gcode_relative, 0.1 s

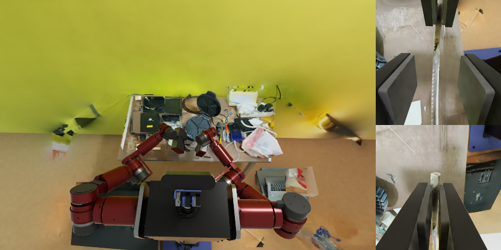R 456 -56 93, 4 28 -96, -99 15 0, 5. L 465 10 105, -5 -53 -85, -99 11 -1, 32. Camera -125 0 1342, 53 1 -85, 2 -100 0

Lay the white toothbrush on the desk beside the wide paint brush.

T1 G91 G1 X0.0 Y0.0 Z0.0 A0.0 B0.0 C0.0 S0.0
T2 G91 G1 X0.6 Y-0.9 Z-1.3 A0.0 B0.0 C0.0 S33.4
